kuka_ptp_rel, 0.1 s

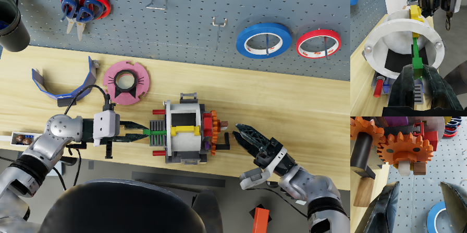R joints -22 -49 32 39 -74 -47 -54, 250 -140 134, 54 83 -12, 15 5 99, 45. L joints -17 43 -28 19 -29 -22 -60, 218 65 142, 15 -94 -30, -99 -15 -2, 9. Camera 105 -19 811, 23 3 -97, 14 -99 0

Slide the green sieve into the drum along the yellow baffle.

R: PTP_REL {A1 -0.26, A2 -0.03, A3 0.13, A4 0.03, A5 -0.42, A6 0.10, A7 -0.10}
R: GRIP(46.0)
L: PTP_REL {A1 0.13, A2 0.11, A3 0.05, A4 -0.19, A5 -0.03, A6 0.08, A7 0.03}
L: GRIP(0.0)
